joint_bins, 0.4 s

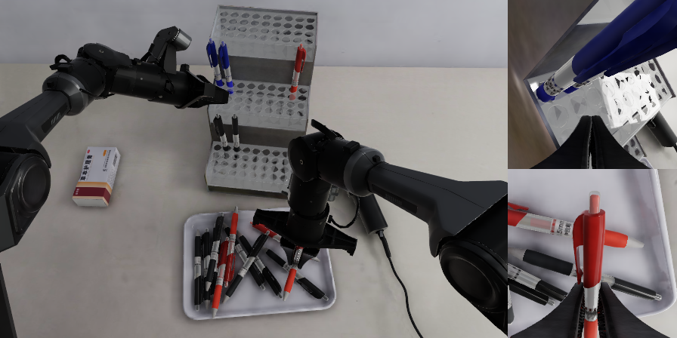R joints 37 123 -81 15 67 47, 250 -47 50, -28 9 -96, -29 -96 0, 10. L joints -5 129 -98 -65 57 54, 504 96 165, 30 -78 -55, -53 -62 58, 0. Camera 12 5 718, 52 4 -85, 4 -100 -2

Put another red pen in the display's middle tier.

128 127 127 128 130 129 0 128 128 128 128 128 128 0
